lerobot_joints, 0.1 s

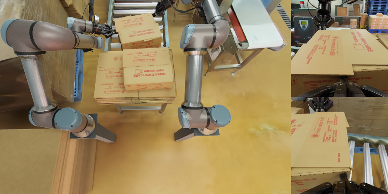R joints 89 -31 39 -88 -44 76, 824 -90 991, -11 71 -69, 99 16 1, 0. L joints 81 -48 99 -176 -148 -127, 670 201 976, 17 -88 -44, -98 -18 -2, 0. Camera -182 -2 1822, 36 -1 -93, -2 -100 0
{"right_j1.pos": 89.3, "right_j2.pos": -31.3, "right_j3.pos": 38.6, "right_j4.pos": -87.8, "right_j5.pos": -44.4, "right_j6.pos": 76.1, "right_grip.pos": 0, "left_j1.pos": 80.9, "left_j2.pos": -48.5, "left_j3.pos": 99.1, "left_j4.pos": -175.7, "left_j5.pos": -147.9, "left_j6.pos": -127.4, "left_grip.pos": 0}

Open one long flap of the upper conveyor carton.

{"right_j1.pos": 89.1, "right_j2.pos": -31.3, "right_j3.pos": 38.3, "right_j4.pos": -87.1, "right_j5.pos": -44.4, "right_j6.pos": 75.5, "right_grip.pos": 0, "left_j1.pos": 80.9, "left_j2.pos": -49.2, "left_j3.pos": 98.8, "left_j4.pos": -174.5, "left_j5.pos": -148.1, "left_j6.pos": -127.2, "left_grip.pos": 0}
